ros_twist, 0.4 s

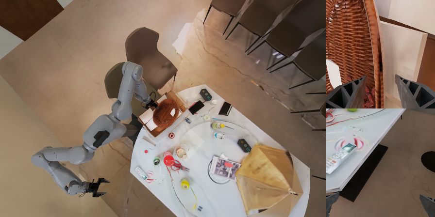R 261 -398 185, 76 31 -57, 39 -92 3, 82. L 127 412 82, 64 9 -77, -76 -11 -64, 30. Camera 313 286 1427, -10 11 -99, 76 64 0

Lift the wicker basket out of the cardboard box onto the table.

right_twist: {linear: {x: 0.000, y: 0.000, z: 0.000}, angular: {x: 0.00, y: 0.00, z: 0.00}}
right_gripper: {position: 0.082}
left_twist: {linear: {x: 0.001, y: 0.002, z: 0.000}, angular: {x: 0.00, y: 0.00, z: 0.02}}
left_gripper: {position: 0.000}
